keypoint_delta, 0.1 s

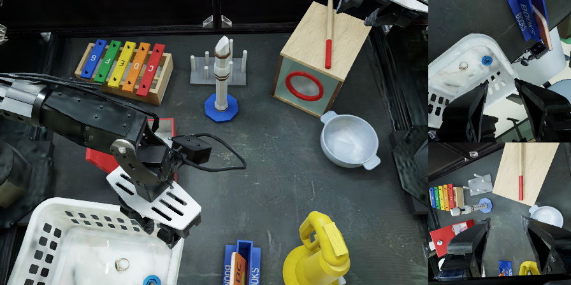R 222 439 449, -25 87 42, 92 35 -17, 45. L -87 594 135, 9 95 -31, 79 -26 -56, 39. Camera 770, 0 89 45, 100 1 0

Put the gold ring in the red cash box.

R500500500496499501504502499 L465513476499512521504506543
